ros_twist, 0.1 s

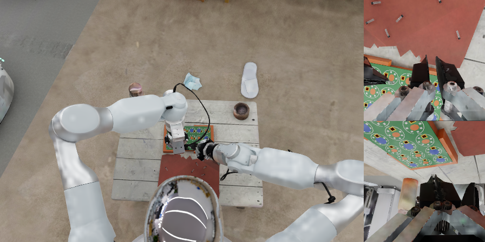R 473 -9 415, 42 58 -69, -87 48 -13, 2. L 440 42 415, -17 -5 -98, -22 98 -1, 10. Camera -29 -4 1602, 46 3 -89, 5 -100 -1

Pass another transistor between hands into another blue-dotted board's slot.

right_twist: {linear: {x: 0.051, y: -0.026, z: -0.016}, angular: {x: -0.45, y: 0.07, z: 0.34}}
right_gripper: {position: 0.000}
left_twist: {linear: {x: -0.035, y: 0.018, z: -0.017}, angular: {x: 0.10, y: -0.40, z: -0.65}}
left_gripper: {position: 0.009}
